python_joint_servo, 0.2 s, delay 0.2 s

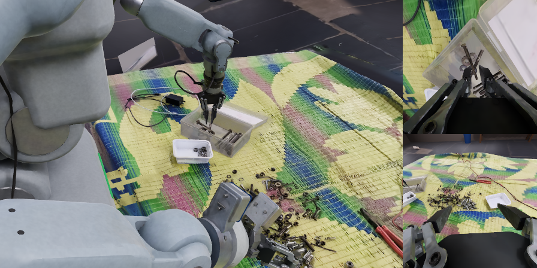R joints -121 49 42 115 33 -2 -7, 295 -318 234, 77 24 -59, 29 -96 -2, 101. L joints 25 -51 35 -61 -153 -14 -66, 446 322 54, -6 6 -100, 99 -13 -7, 17. Camera -22 -692 809, 32 74 -59, 92 -40 0
right.servo_j([-2.119, 0.852, 0.736, 2.007, 0.568, -0.041, -0.131])
right.gripper.move(0.101)
left.servo_j([0.432, -0.890, 0.611, -1.071, -2.672, -0.242, -1.146])
left.gripper.move(0.017)

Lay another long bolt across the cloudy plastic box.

left.servo_j([0.526, -0.890, 0.431, -1.076, -2.646, -0.373, -1.184])
left.gripper.move(0.023)
